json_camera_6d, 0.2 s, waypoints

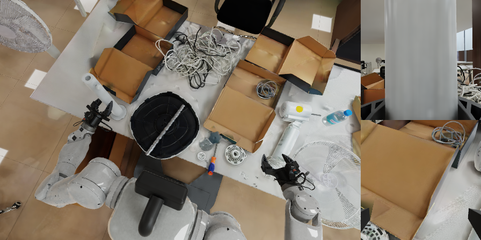R 449 183 887, -1 -61 79, 100 -1 0, 89. L -397 -111 1011, 54 -84 8, 84 52 -16, 52. Camera 1120, 0 -31 -95
{"right": {"position": [0.449, 0.183, 0.887], "rotation": [-0.006, -0.792, -0.610, 1.000, -0.011, 0.005], "gripper": 0.089}, "left": {"position": [-0.397, -0.111, 1.011], "rotation": [-0.090, -0.157, -0.983, 0.839, 0.520, -0.160], "gripper": 0.052}}

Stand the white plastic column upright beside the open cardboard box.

{"right": {"position": [0.449, 0.183, 0.887], "rotation": [-0.006, -0.792, -0.610, 1.000, -0.011, 0.005], "gripper": 0.089}, "left": {"position": [-0.397, -0.111, 1.011], "rotation": [-0.090, -0.157, -0.983, 0.839, 0.520, -0.160], "gripper": 0.080}}
